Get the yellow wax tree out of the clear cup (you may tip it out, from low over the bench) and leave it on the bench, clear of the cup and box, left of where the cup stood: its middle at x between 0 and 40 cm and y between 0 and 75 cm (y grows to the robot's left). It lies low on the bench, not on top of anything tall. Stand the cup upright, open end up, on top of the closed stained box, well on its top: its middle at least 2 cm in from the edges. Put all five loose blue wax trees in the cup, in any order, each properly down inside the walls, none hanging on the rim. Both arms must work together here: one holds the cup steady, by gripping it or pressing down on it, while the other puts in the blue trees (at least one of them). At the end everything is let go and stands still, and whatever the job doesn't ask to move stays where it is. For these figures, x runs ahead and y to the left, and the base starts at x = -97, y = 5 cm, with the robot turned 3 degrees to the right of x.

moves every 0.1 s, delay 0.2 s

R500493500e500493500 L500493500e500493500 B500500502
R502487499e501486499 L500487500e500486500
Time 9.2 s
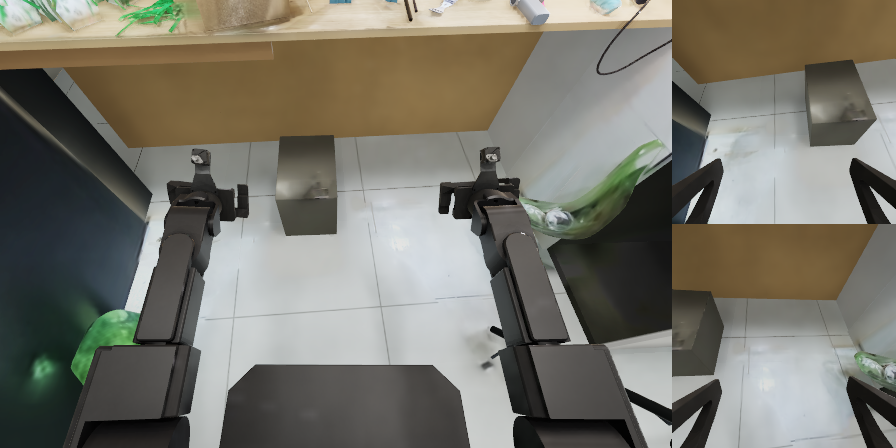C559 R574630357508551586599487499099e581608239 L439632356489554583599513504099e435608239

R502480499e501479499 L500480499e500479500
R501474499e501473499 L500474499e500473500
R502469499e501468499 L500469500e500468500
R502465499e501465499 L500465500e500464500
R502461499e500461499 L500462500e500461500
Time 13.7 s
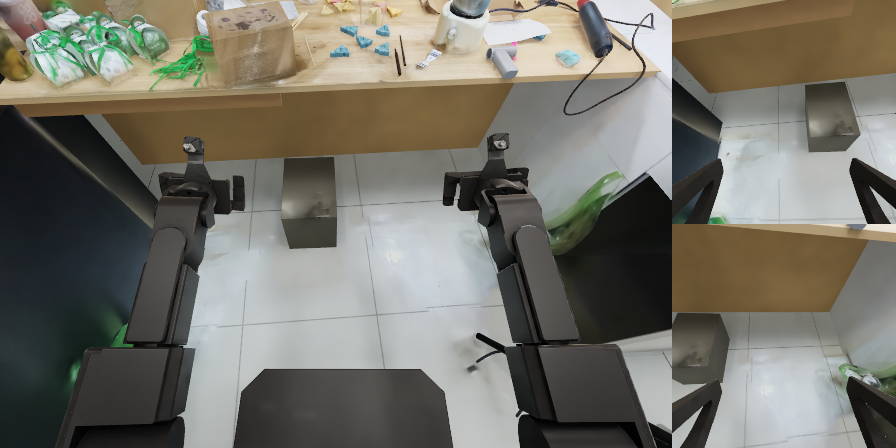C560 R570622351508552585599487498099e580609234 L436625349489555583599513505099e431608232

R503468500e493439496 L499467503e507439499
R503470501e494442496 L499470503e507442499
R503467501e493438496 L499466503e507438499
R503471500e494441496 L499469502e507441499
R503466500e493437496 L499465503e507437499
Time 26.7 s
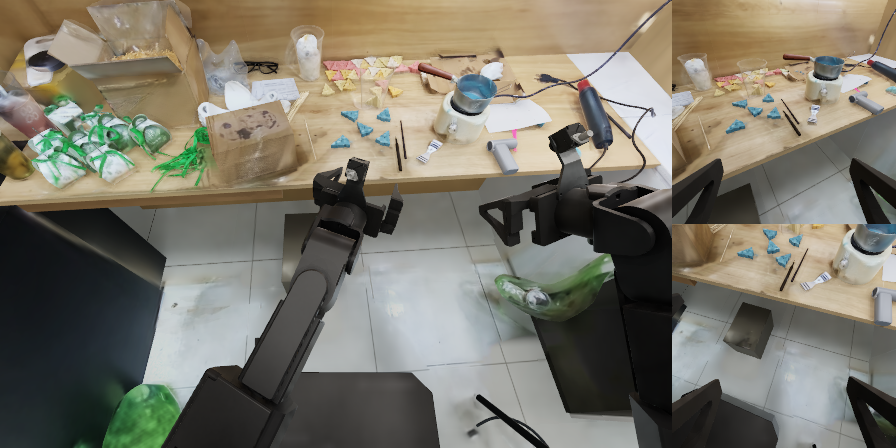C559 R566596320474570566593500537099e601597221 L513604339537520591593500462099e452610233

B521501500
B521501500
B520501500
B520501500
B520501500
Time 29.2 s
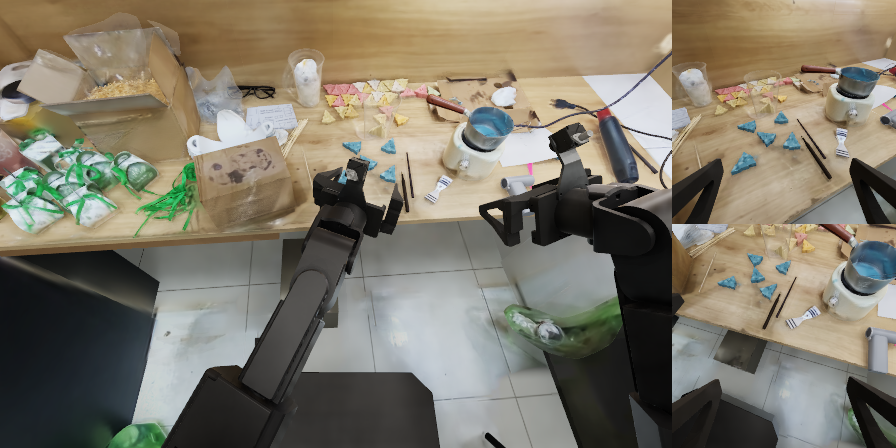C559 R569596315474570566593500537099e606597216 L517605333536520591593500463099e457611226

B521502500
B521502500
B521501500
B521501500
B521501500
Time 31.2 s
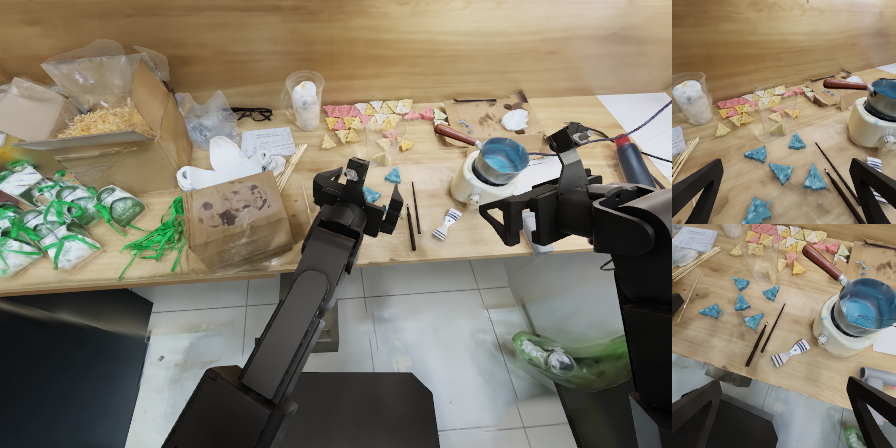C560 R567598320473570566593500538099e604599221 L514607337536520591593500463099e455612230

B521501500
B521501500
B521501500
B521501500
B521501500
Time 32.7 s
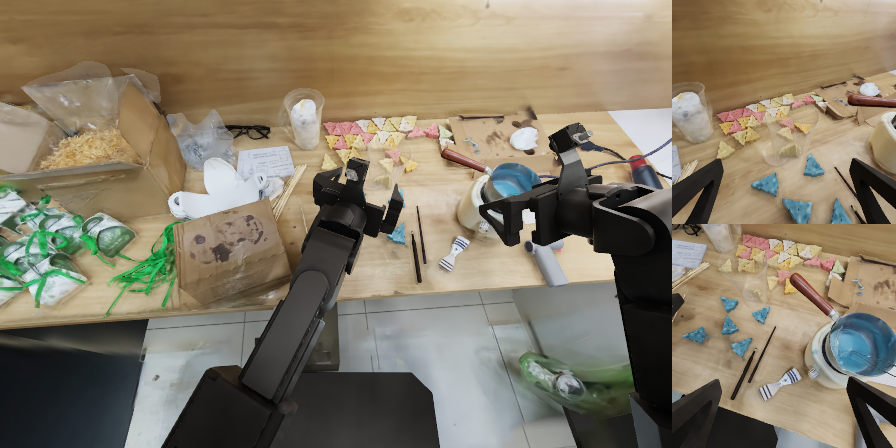C560 R568596318474570566593500537099e604597218 L515605336537520591593500463099e455610229

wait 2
L504508506501500499500
L507516512503500499500
L513532520503500499500
L516539524504500498500e504495528
L519542523501500498500e506494532
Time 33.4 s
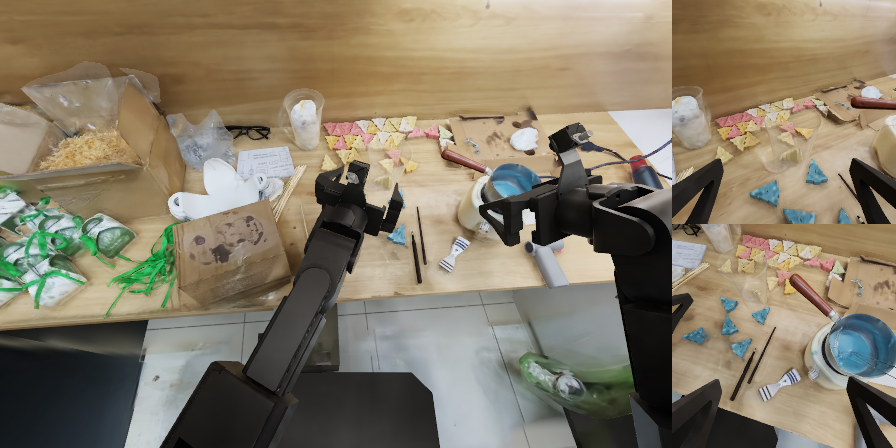C560 R568596317474570566593500537099e604597218 L517609339537513592593501462099e455610233

L522538519502502501500
L516531512501501500500
L515525508499501499500
L512511503e505496511
L508502501e502497508
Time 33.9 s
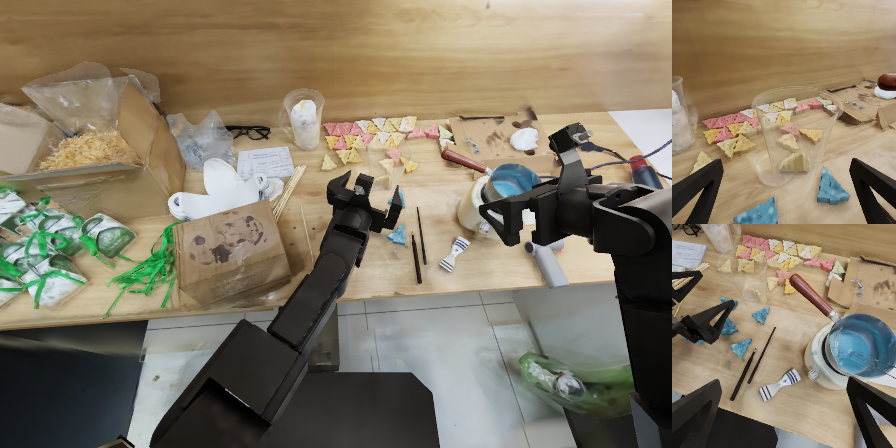C560 R568596317474570566593500537099e604597218 L521624349537506593593501463099e457608244

L509496498
L505497499
L504498499
L504498499
L504498499
L503498499
L502498500
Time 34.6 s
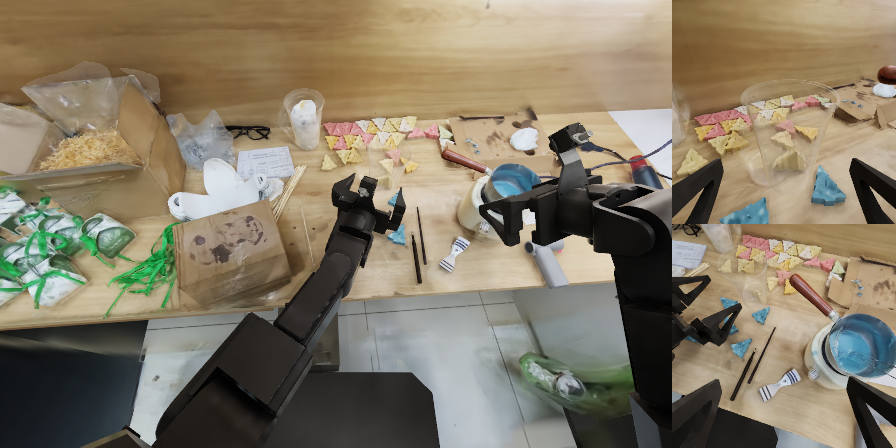C560 R568596317474570566593500537099e604597218 L523625349537507593593500463099e458608246

hold
L505501507
L509504514
L514506522
L517507524
L513508520e510487530
L508509516e505488526
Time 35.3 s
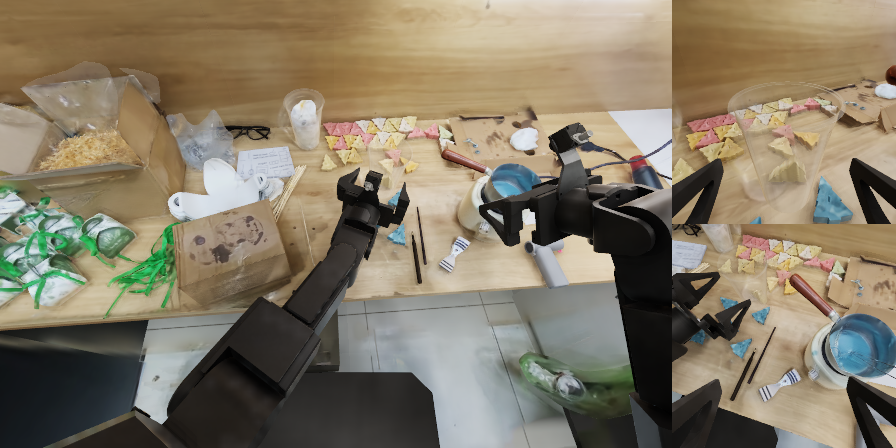C560 R568596317474570566593500537099e604597218 L528626356538505592592501462099e461605253

L508507510
L503508509
L504505506
L506500506
L506498506e502492512
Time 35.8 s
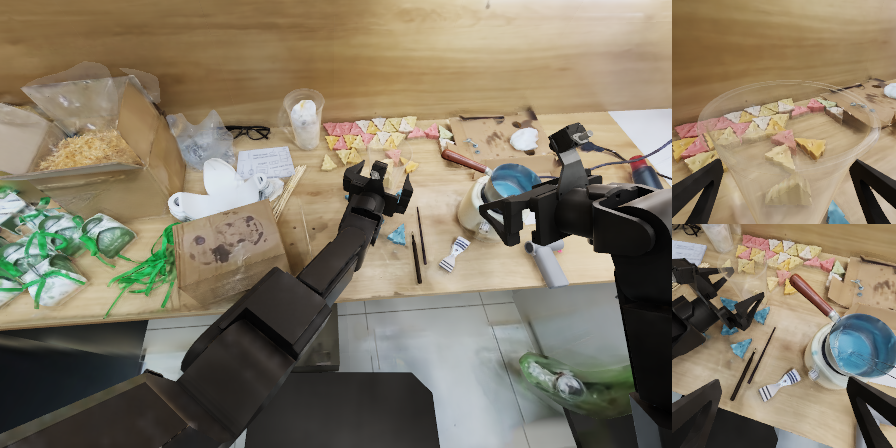C560 R568596317474570566593500537099e604597218 L529630363537507592593502462099e464601263

L504498507e500492513
L504498505
L500501504
L499503500
L499502500
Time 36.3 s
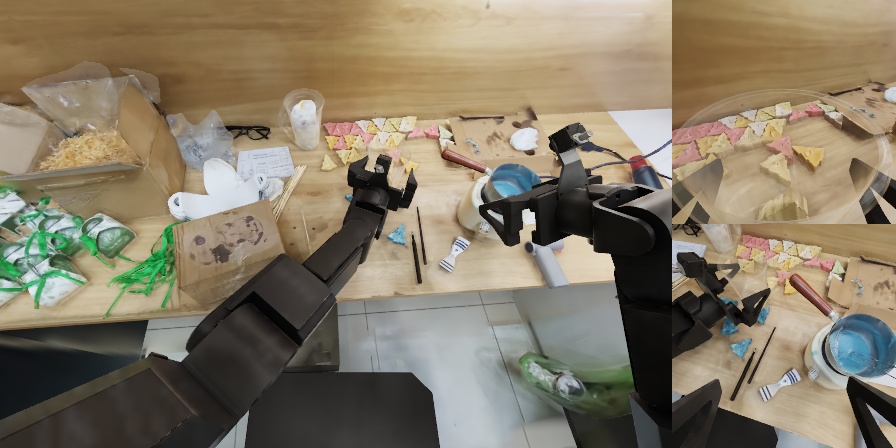C560 R568596317474570566593500537099e604597218 L531629365538506592593500462099e465599267

hold
hold
L500500500499500499495
L500499500499500499495
L499499500500500500490
L499498500500500500490
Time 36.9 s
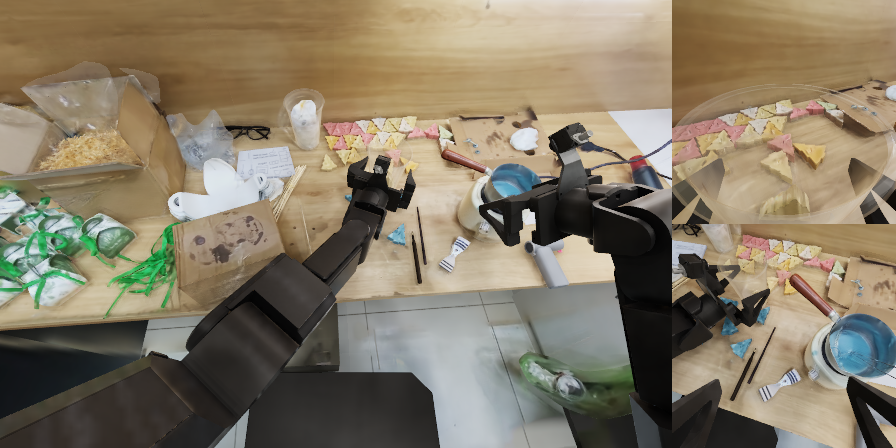C560 R568596317474570566593500537099e604597218 L531629365538507592593500462096e465599268

L500498500500500500490
L500498500500500500490
L500498500500500500495
L500498500500500500495
L497489500496499494495
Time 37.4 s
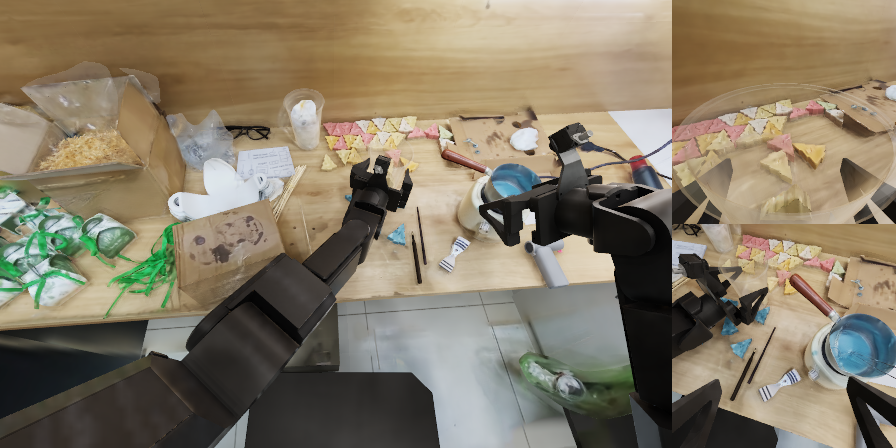C560 R568596317474570566593500537099e604597218 L531629365538507592593500462084e465599267

L495480500493498488505
L489473499491497479500
L481479497487496473500
L472490497486493469500e488509480
L470496498485492466500e490508481
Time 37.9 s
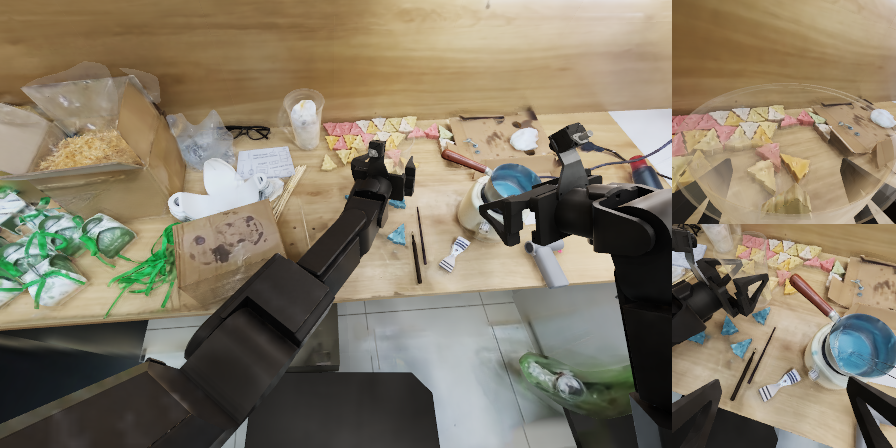C560 R568596317474570566593500537099e604597218 L531622366539511591590474465084e464600265

L471501497485494468500
L471504497483493466500
L474507496483492465500
L480505496484492464500
L488504495485493464500e506503487
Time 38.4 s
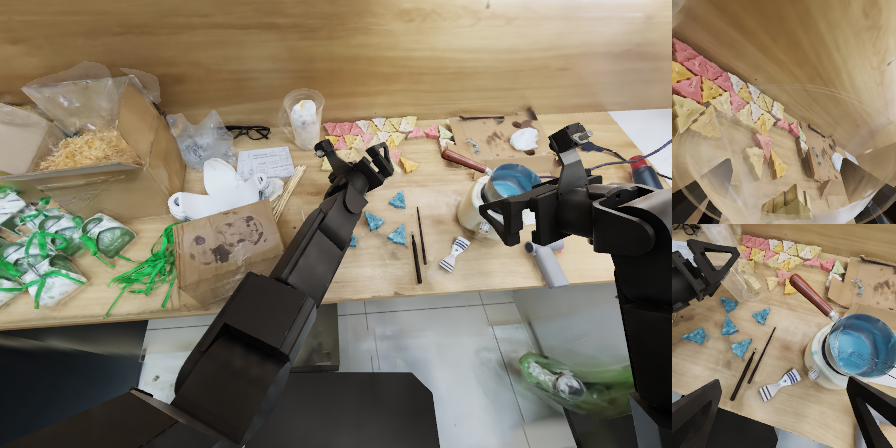C560 R568596317474570566593500537099e604597218 L518622366538516591558419491084e462604257

L489505496485492464500e504502490
L488508497487494470500
L487510496487493471500
L496510495489494476500
L501510494491496481500e500500495
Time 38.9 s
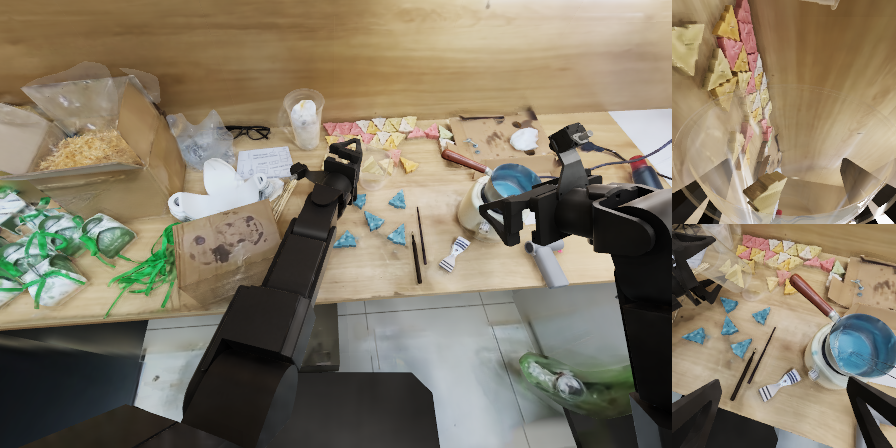C560 R568596317474570566593500537099e604597218 L510624367538517591493403521084e465606252

L500508495494498490500e493500499
L500510494498501502500
L496507496
L498508496
L498508495
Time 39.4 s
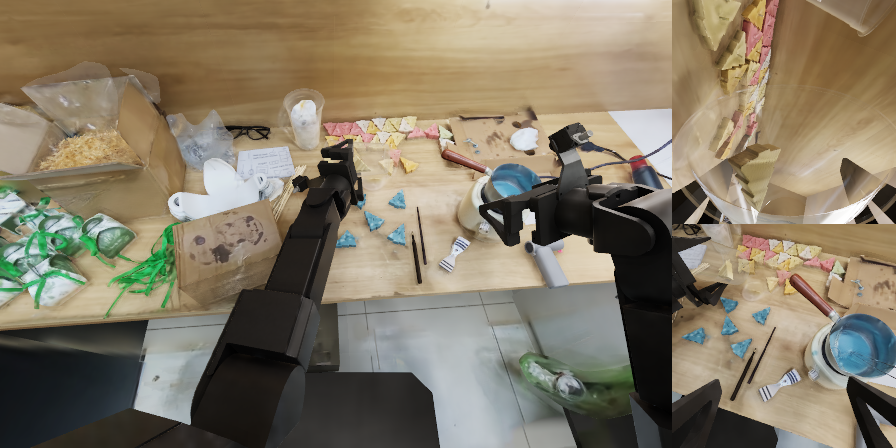C560 R568596317474570566593500537099e604597218 L511624366537516592474407526084e467606250

L498508495
L498507496
L499506496
L500502498
hold
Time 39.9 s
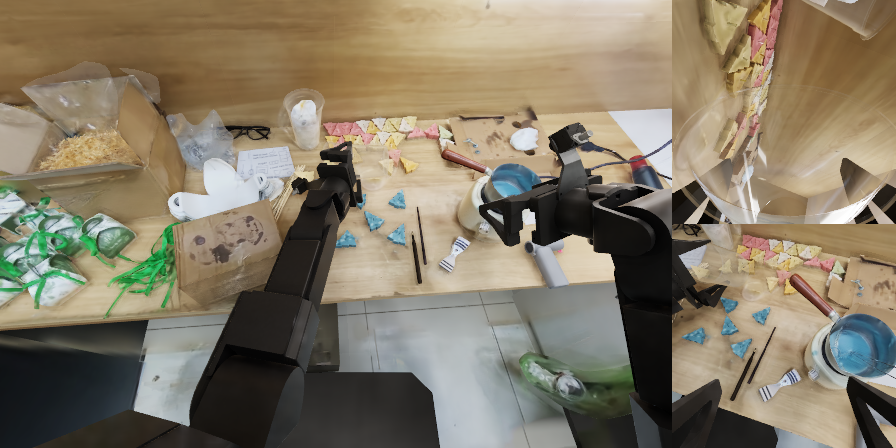C560 R568596317474570566593500537099e604597218 L511626365537517591475407528084e466606250

hold
hold
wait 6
R500499500500500500462 L501489500503502508500
R500499500500500500462 L501479500506503516500
R500499500500500500476 L496458497512504524500
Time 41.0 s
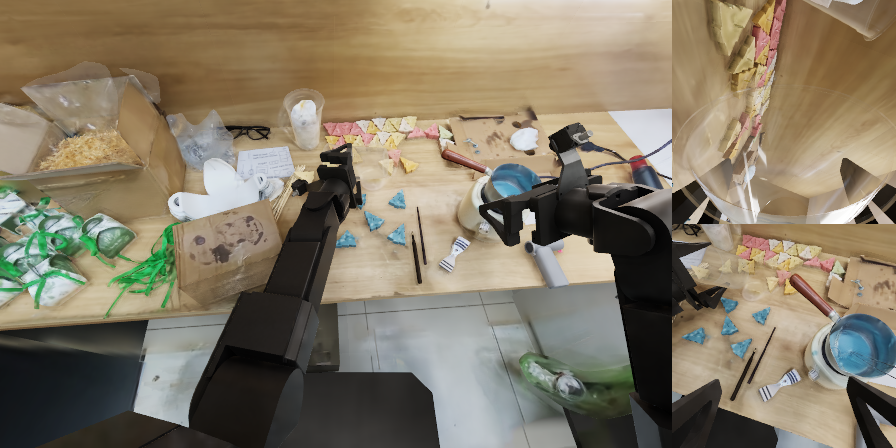C560 R568596317474570566593500537092e604597218 L511627365537519591478407528084e465606250

Re509493501 L493445495516505530500e461497507
Re512491502 L482437485518505534500e448497503
R499499499 L472436477519505540500
R498499499 L468433470520503537500
R497499500 L471437465519503538500
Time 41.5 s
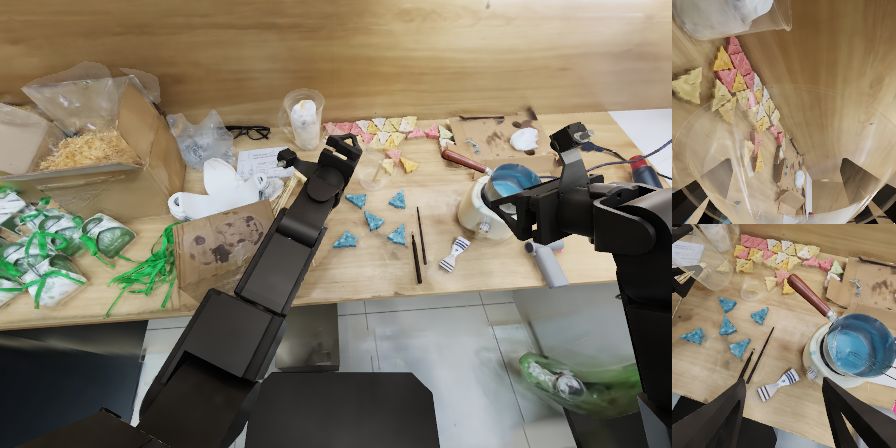C560 R568596317474570566593499537060e606596219 L504613361531523592535407512084e449605251

R489505503496502500500 L470453463516503539500
R482511505492505499500e495503521 L471464463513503539500
R466517512488506500500e481510537 L470479464510501540500e452477502
R461524514484507497500 L471485465509500540500e457476503
R452531519482509499500 L471494465507499540500
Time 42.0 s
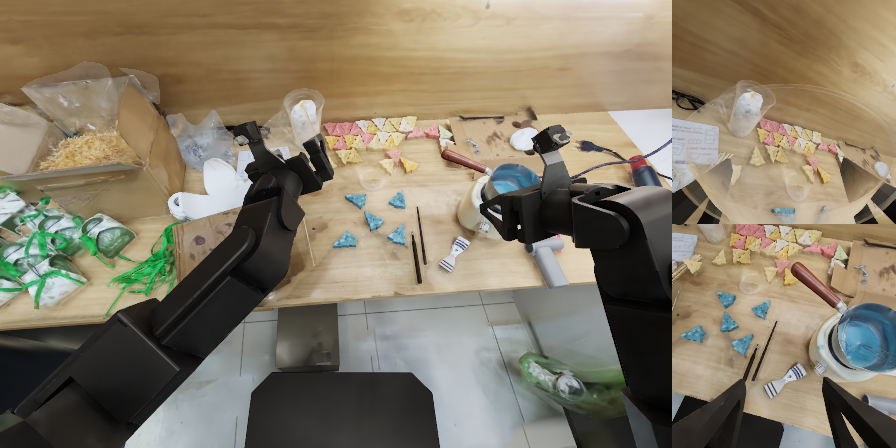C560 R563600318481578559595500530060e604596228 L481593343513516598594468493085e419597251

R449538518479510499500e492488571 L471499465506499542500
R455544517476512498500e529452599 L470502470504498542500
R474549515475509489500 L472504475503497541500
R487551514477510487500 L473510480502495537500e481488487
R484550510479508490500 L473518484499493534500e486494480
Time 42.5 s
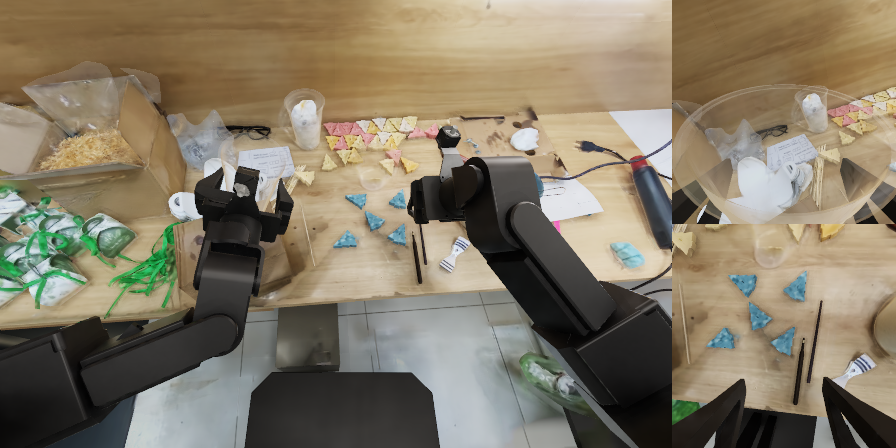C560 R539616325489595530599509509060e596593257 L465592324497507600590544499085e401586250

R488540504483508494500e477487532 L477519486498493525500
R496530505489507494500e482489524 L481512492498495517500
R504512508496504496500 L488501500501496509500
R505505506498503497500 L493500502500497502500
R504502502 L496499503
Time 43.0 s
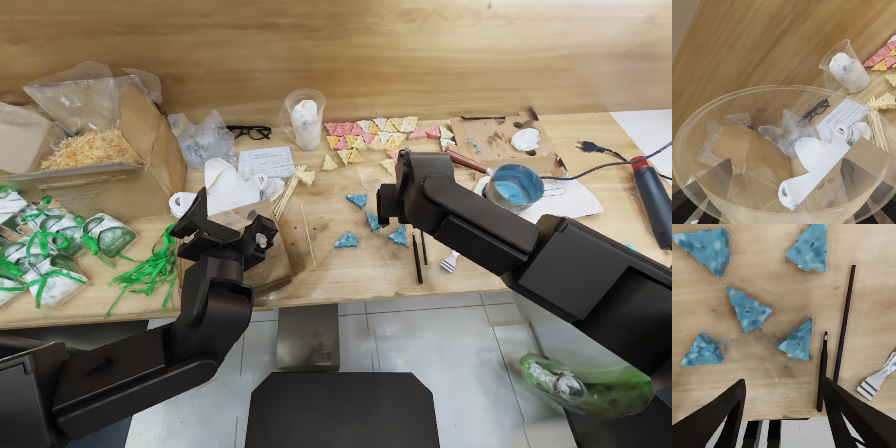C560 R533632327499600506600502498060e591583278 L457598318488505599565576504085e395583245

R503501503 L497498503
R502501503 L497498503
R503501504 L497498503
R502500503 L499499502
R501499502
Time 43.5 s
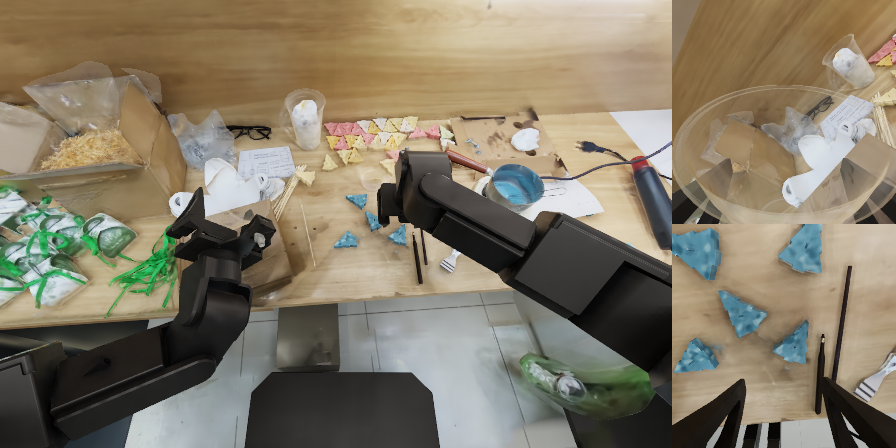C560 R534633327500600505600500497060e591582279 L456598318487504599564576505085e395583245

hold
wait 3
R501507499501500500496
R502516498
R503523495
R503529491e501500497
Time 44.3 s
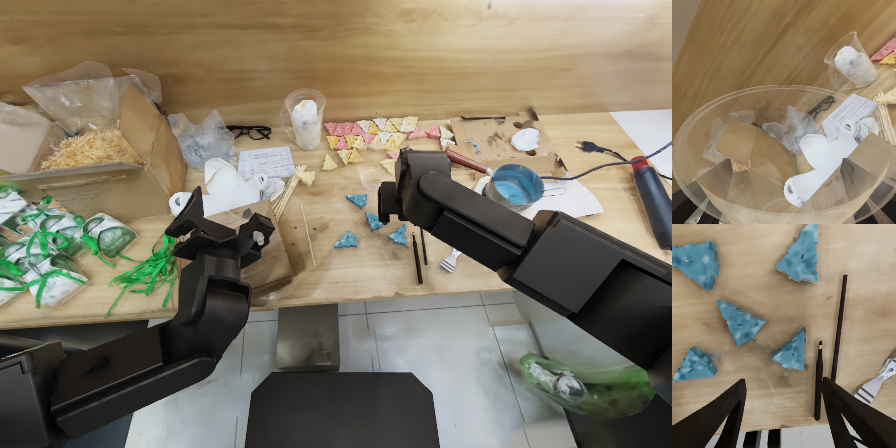C560 R534634329501600509600499498057e590582279 L456598319486504599564577506085e395583245

R503523494e502496502
R507515499
R508512502
R506513501
R505511499e501497502
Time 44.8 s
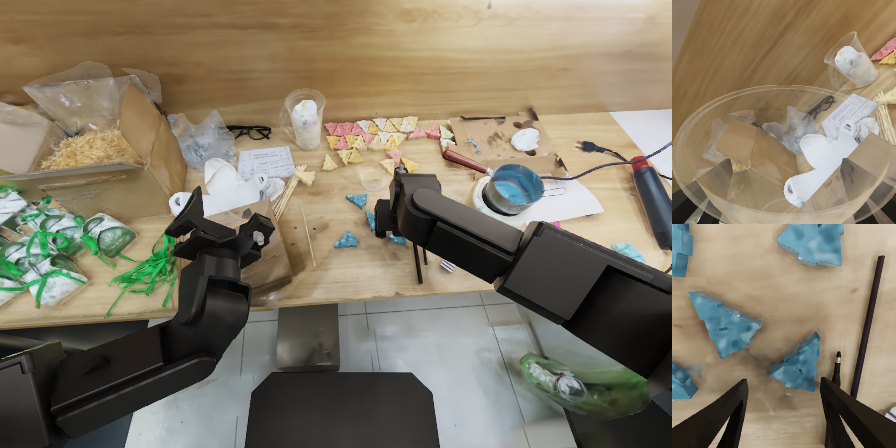C560 R534645327500600507600500498057e589584278 L456598319486504599564577506085e395583245

R503509498e501496503
R505505499
R506500502
R504500500
R504500500
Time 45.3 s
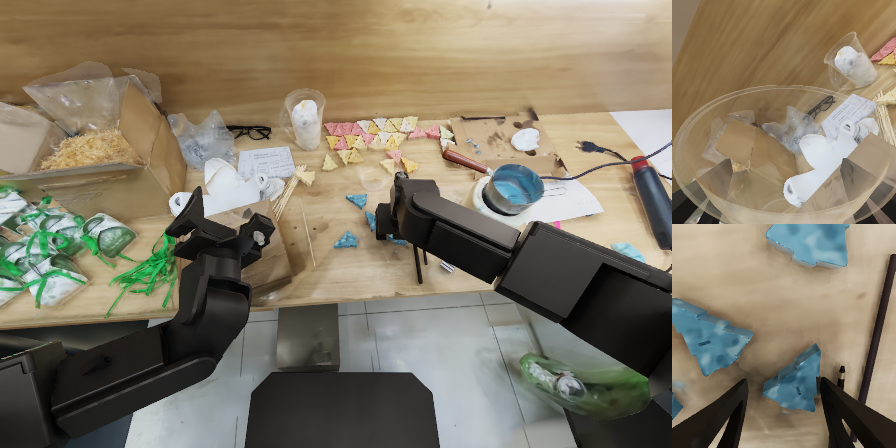C560 R534648327500600507600500497057e589583279 L456598319486504599564577506085e395583245

R505501500
R505501500
R504500500
R504500500
R504500500
R504500500
R503500500
R503500500
R504500500
R503500500500500499474
R503500500500500499474
R498500499500499500486
R493497497500498501494
R493496497500499501494
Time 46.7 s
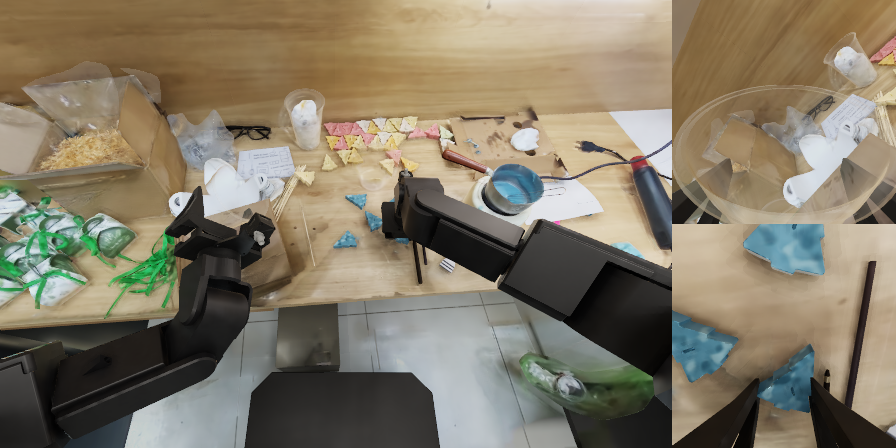C560 R536649328501600507600499496038e591582279 L456598319486504599564577506085e395583245

R493496498500499501494
R494488499500499501504
R495481500
R493464502501498503500
R490448505502497506500
R474438503503495515500e516476512
R459437495502494523500e514483506
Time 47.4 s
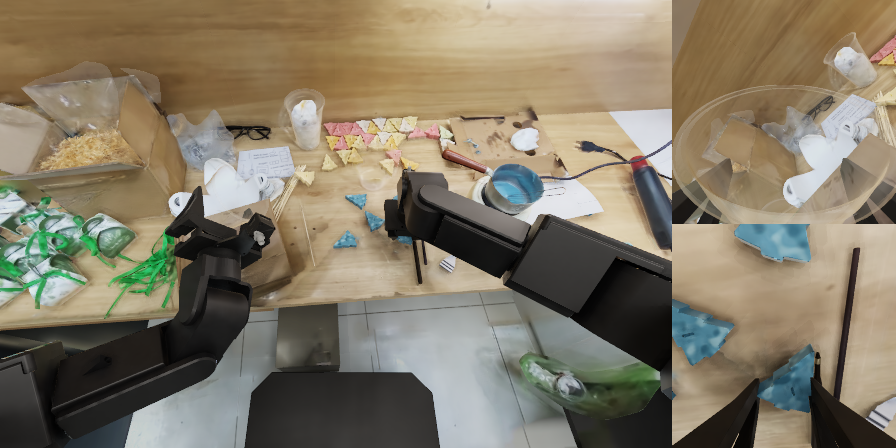C560 R537640327500600503600500495038e593580280 L456598319486504599564577506085e395583245

R453436491502494526500
R449437489501494528500
R447441488501495526500
R442447483500495525500e486505503
R434449481500494523500e476505509
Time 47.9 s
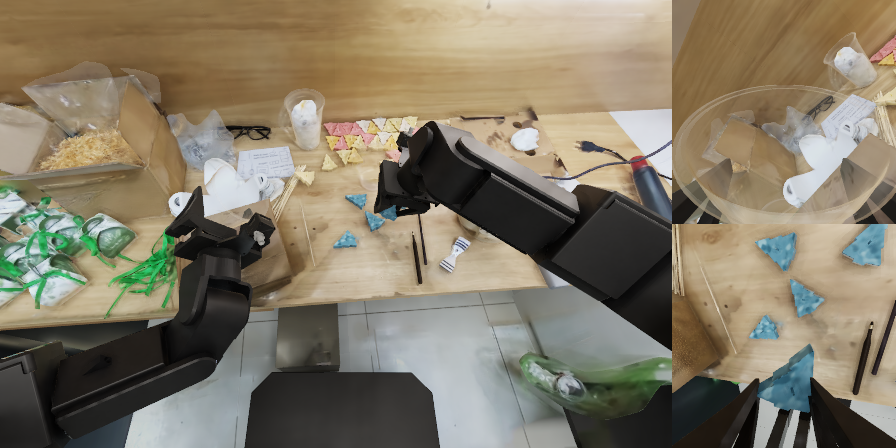C560 R522617326466594501594534499038e596576282 L456598319486504599564577506085e395583245

R440449486502494519500
R436448489502495519500
R435452486502496518500
R434455483501496517500
R436456482500496517500e453506508
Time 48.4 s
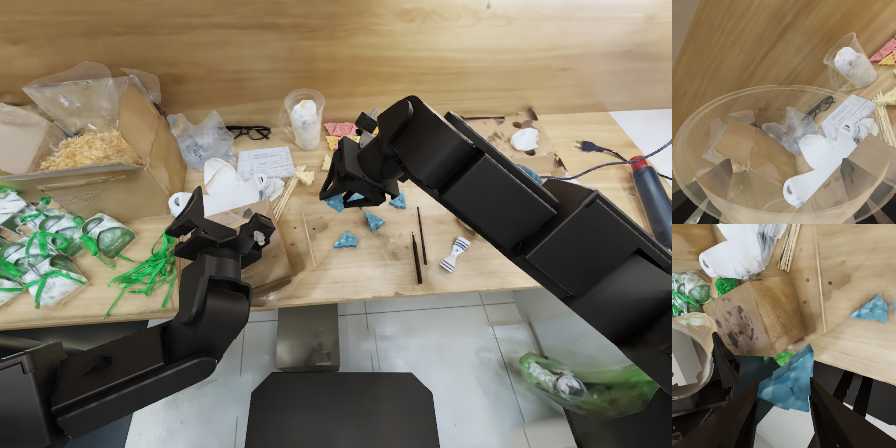C560 R492598319437577496577564502038e583580284 L456598319486504599564577506085e395583245

R442472485501496513500e457506503
R452491490501497508500
R465505493499499504500
R475511493
R484507495
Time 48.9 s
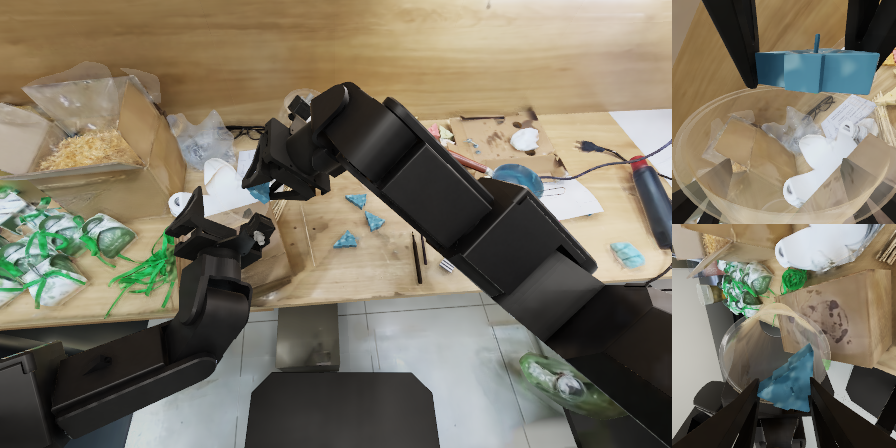C560 R468589315424565494565576505038e565584286 L456598319486504599564577506085e395583245

R487501495
R491496494
R493495494
R494494495
R494494495
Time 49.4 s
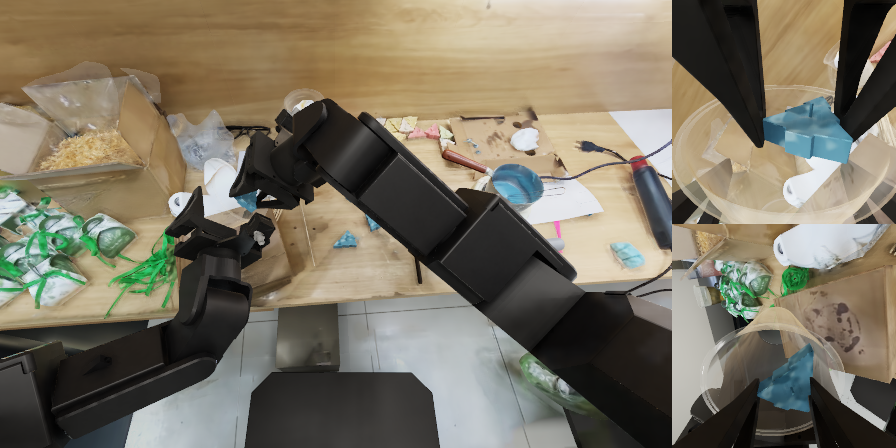C560 R465593315425565494565576504038e561586285 L456598319486504599564577506085e395583245

R494494495
R494493495
R495494495
R497495497
R499496498
R499496498
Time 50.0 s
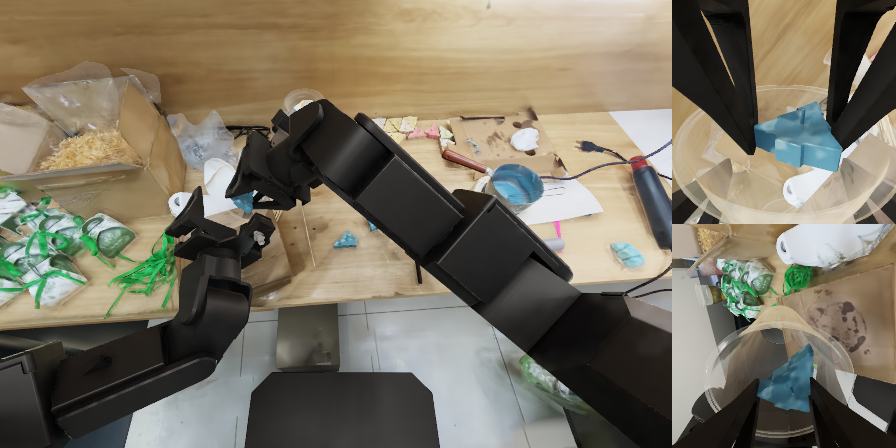C560 R464593315424565494565576504038e560586285 L456598319486504599564577506085e395583245

R499495498
R499496499
R499498499
R500499500
hold
R500499501500500500529
R500498501500500500529
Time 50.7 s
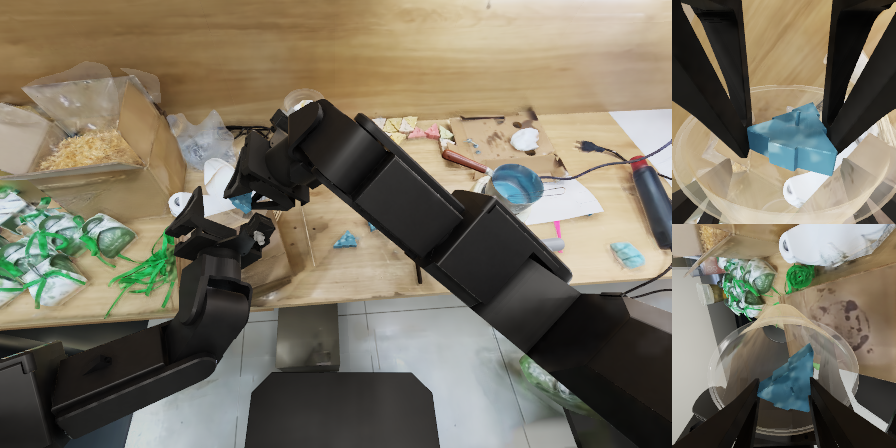C560 R463592314424565494564576505038e560586284 L456598319486504599564577506085e395583245

R509491502500500500519
R517484503
R535483508502500497500
R550485516504500495500
R558504524505501490500
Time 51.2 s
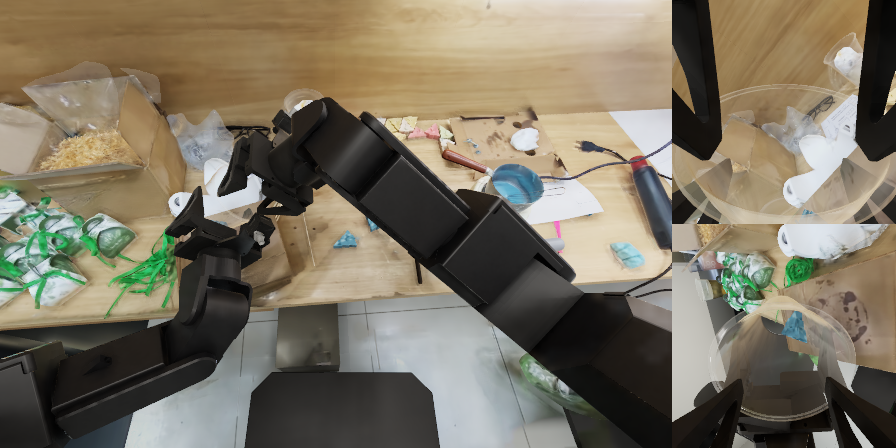C560 R468590312425566491565575505064e565584285 L456598319486504599564577506085e395583245

R559522525504500486500
R557532524504499483500
R557537526504501482500
R557541527504501480500
R556543527504501478500e529469510
